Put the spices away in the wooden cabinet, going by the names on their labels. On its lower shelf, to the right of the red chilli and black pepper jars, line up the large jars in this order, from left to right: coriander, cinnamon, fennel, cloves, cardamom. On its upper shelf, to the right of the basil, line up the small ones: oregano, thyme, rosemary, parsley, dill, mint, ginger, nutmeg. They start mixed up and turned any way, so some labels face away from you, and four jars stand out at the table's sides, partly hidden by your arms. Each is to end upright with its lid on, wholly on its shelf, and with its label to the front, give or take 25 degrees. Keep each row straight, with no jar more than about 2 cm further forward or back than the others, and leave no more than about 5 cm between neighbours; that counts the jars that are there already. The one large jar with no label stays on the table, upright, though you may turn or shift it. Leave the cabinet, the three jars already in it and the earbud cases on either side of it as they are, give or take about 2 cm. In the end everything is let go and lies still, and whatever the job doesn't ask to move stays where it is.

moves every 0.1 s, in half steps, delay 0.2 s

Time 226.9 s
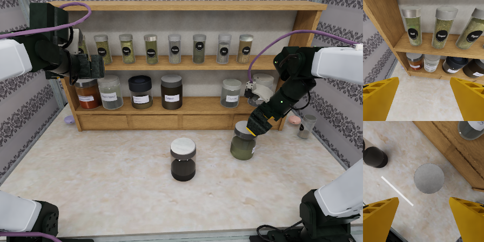C534 R561595381469589533566496575093 L427557399488548587599501514092

R492502505531438541500
R495494509531442541500
R494492505527446541500
R494490501523450542500
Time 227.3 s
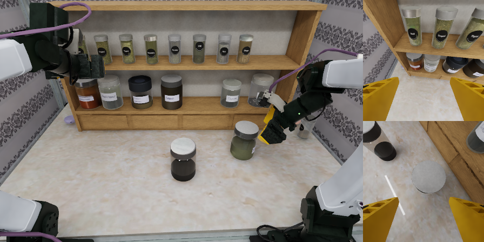C534 R565600382446578531545496589093 L427557399488548587599501514092

R496486502519454542500
R496486504512460541500
R499496506502474536500
R501504506493488529500
